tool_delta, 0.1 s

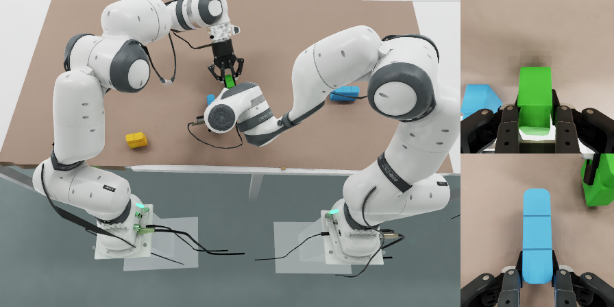R -69 1007 549, -11 87 49, 97 0 23, 31. L -14 996 672, 19 72 -67, 97 -2 26, 31. Camera 1034, -1 93 37, 100 1 0

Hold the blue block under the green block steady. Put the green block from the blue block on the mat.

R498500501500500500470 L518500502504505500469
